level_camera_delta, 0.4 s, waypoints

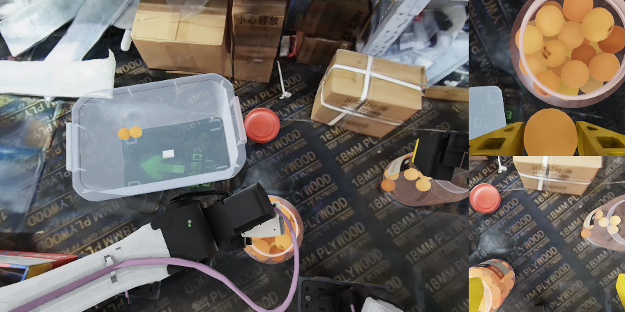R 333 363 102, 6 89 45, 99 -1 -12, 94. L 16 568 12, 33 94 8, 10 5 -99, 37. Camera 844, 0 96 27, 100 0 0

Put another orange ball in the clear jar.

R500500500 L529506487495506498498
